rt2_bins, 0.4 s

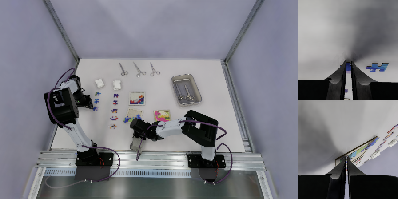R 204 86 14, 35 49 -80, 5 84 54, 0. L 318 392 14, -1 6 -100, 100 1 -1, 7. Camera -176 0 942, 52 1 -86, 2 -100 0

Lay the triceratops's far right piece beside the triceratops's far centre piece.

0 128 128 128 128 128 128 255 128 128 128 128 127 128 197
